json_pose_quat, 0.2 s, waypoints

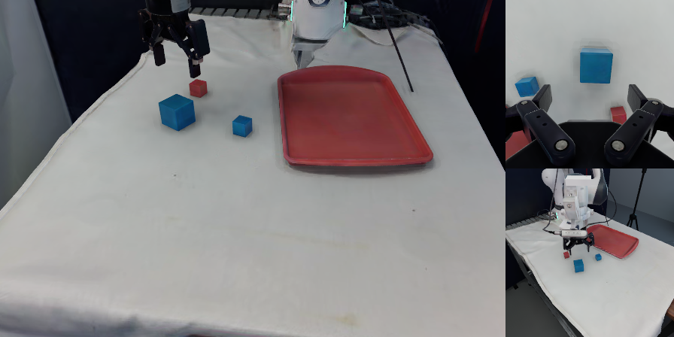R 494 -251 114, -1 0 -100, -48 -88 1, 89. Camera 1215 9 447, -79 -13 -60, -15 99 -2
{"arm": {"position": [0.494, -0.251, 0.114], "rotation": [0.001, 0.969, -0.246, -0.006], "gripper": 0.089}}

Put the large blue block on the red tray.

{"arm": {"position": [0.496, -0.256, 0.103], "rotation": [0.003, 0.967, -0.254, -0.002]}}
